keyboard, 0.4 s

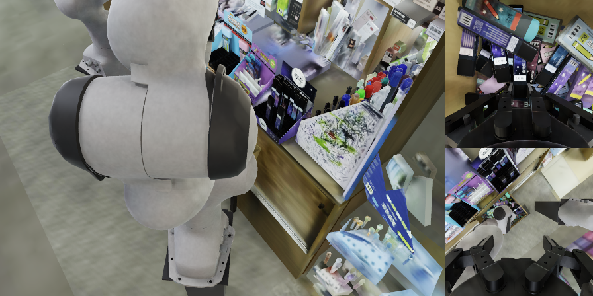R -24 495 707, 1 100 -3, -9 -3 -100, 85. L -30 1155 802, -4 100 -2, -73 -1 69, 22. Camera 925, 0 81 58, 100 0 0

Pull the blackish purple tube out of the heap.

L> a1 r2 w1 x22
